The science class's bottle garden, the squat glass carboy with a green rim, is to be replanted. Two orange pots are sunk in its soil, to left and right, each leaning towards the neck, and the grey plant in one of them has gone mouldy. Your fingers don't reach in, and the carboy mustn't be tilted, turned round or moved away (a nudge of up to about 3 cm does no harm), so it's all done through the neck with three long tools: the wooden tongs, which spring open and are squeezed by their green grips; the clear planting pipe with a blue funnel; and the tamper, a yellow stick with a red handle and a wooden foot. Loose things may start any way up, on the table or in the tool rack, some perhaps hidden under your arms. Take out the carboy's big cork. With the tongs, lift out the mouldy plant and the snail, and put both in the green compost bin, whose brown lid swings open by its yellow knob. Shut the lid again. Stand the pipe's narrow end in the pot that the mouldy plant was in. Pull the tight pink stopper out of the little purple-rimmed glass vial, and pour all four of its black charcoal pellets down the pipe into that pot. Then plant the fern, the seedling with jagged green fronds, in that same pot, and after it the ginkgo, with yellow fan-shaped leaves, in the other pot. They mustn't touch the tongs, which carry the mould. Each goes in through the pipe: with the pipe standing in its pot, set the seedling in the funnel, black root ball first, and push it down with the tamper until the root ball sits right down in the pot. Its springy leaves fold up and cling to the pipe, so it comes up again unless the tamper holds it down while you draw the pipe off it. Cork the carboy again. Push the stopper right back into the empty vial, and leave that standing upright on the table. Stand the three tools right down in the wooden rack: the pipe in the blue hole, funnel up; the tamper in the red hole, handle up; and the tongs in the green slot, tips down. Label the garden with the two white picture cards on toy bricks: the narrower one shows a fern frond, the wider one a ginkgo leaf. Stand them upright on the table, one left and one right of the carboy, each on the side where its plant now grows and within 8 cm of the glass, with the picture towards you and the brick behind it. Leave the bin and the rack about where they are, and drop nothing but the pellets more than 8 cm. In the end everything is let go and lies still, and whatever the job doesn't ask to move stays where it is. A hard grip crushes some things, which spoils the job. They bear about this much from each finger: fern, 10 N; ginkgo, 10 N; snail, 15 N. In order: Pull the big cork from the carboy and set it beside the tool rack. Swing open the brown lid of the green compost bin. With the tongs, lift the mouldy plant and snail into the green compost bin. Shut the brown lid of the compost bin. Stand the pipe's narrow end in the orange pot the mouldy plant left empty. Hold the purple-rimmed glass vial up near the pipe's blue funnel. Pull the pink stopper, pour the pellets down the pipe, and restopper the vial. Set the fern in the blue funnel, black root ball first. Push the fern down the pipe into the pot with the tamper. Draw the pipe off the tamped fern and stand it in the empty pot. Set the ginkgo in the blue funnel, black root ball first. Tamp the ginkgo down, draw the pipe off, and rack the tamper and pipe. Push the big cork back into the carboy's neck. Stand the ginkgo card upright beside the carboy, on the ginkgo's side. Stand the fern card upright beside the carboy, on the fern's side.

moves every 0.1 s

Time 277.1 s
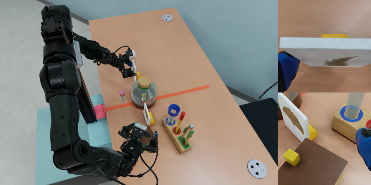C555 R510687337542533585590500456080e459625288 L494708432569570519526500403063e411658441

L496502492e491507482
L497504495
L499505498
L499507497
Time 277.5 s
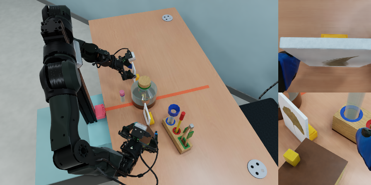C555 R510687337542533585590500456080e459625288 L494709429569570518527499404063e410660436

L499508497e497506485
L500508496e497506483
L498507498
L497504501
